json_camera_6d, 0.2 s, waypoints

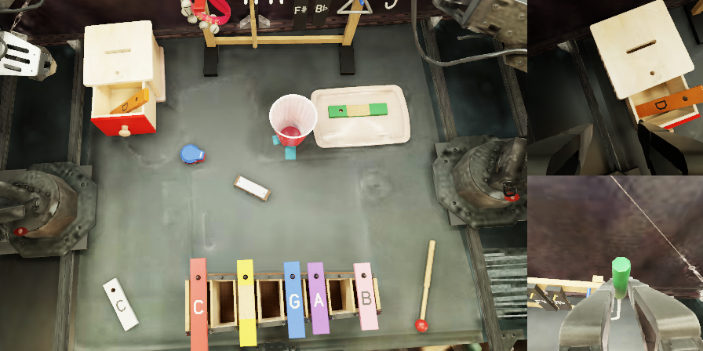R 239 -350 601, -9 -74 67, 99 -14 -3, 13. L -401 -200 709, 14 -14 98, 96 26 -10, 42. Camera 854, -1 -28 -96
{"right": {"position": [0.239, -0.350, 0.601], "rotation": [-0.114, -0.658, -0.744, 0.990, -0.140, -0.028], "gripper": 0.013}, "left": {"position": [-0.401, -0.200, 0.709], "rotation": [0.244, -0.954, -0.174, 0.960, 0.263, -0.095], "gripper": 0.042}}

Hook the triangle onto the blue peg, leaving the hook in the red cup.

{"right": {"position": [0.229, -0.316, 0.606], "rotation": [-0.092, -0.655, -0.750, 0.994, -0.103, -0.032], "gripper": 0.000}, "left": {"position": [-0.401, -0.200, 0.709], "rotation": [0.243, -0.954, -0.175, 0.961, 0.261, -0.095], "gripper": 0.043}}
